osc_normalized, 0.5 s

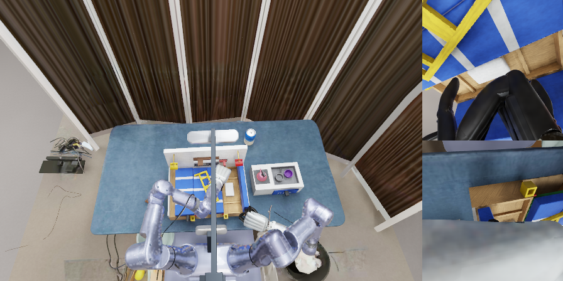R 215 -182 138, 49 24 -84, -3 97 26, 18, tips -16 96 117, -32 113 143, -31 77 88, -46 80 76, -61 81 63. L 389 -80 126, -16 -34 -93, 89 -45 1, 99, tips 27 71 135, 40 157 140, 32 81 73, 48 82 65, 64 82 55. Camera -92 9 1389, 51 -2 -86, -3 -100 0

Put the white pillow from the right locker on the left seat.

[0.000, 0.000, 0.000, 0.000, 0.000, 0.000, 1.00, 0.000, 0.000, 0.000, 0.000, 0.000, 0.000, 0.000, 0.000, 0.000, 0.000, 0.000, 0.000, 0.000, 0.000, 0.000, -0.028, -0.097, -0.104, 0.001, 0.007, 0.124, -1.00, 0.000, 0.000, 0.000, 0.000, 0.000, 0.000, 0.000, 0.000, 0.000, 0.000, 0.000, 0.000, 0.000, 0.000, 0.000]
